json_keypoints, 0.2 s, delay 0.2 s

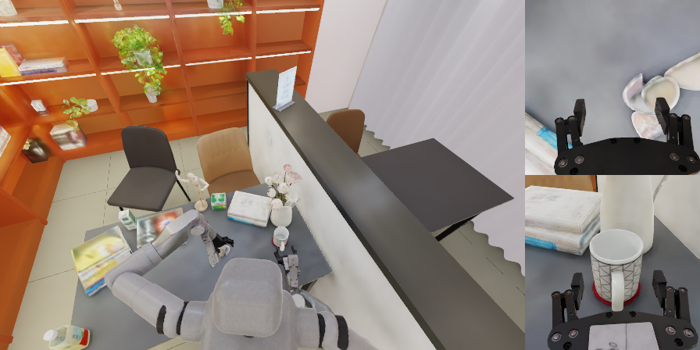R 351 -129 123, 97 17 -16, 17 -98 1, 69. L 355 172 84, 0 -39 -92, -32 87 -37, 70. Camera -97 -16 1176, 66 2 -75, 7 -100 3
{"right": {"points": [234.1, -149.5, 142.1, 343.1, -85.4, 122.8, 358.5, -172.6, 123.3]}, "left": {"points": [354.8, 218.2, 194.4, 340.1, 211.0, 67.3, 369.3, 132.7, 100.0]}}

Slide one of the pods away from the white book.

{"right": {"points": [234.2, -149.4, 142.4, 343.1, -84.7, 123.1, 358.7, -173.1, 123.5]}, "left": {"points": [354.8, 200.0, 179.4, 358.6, 226.1, 54.0, 344.2, 138.6, 67.5]}}
